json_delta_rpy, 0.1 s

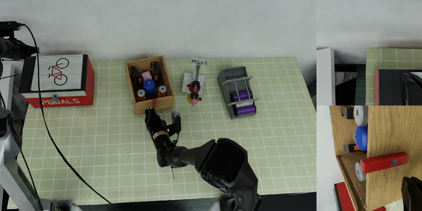R 353 -21 70, 86 26 -43, -42 -12 -90, 0. L 556 418 183, 53 2 -85, 2 -100 0, 0. Camera -1 -7 909, 41 -6 -91, -5 -100 4

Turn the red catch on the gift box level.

{"right": {"position": {"x": 3.3, "y": 0.6, "z": 0.3}}}
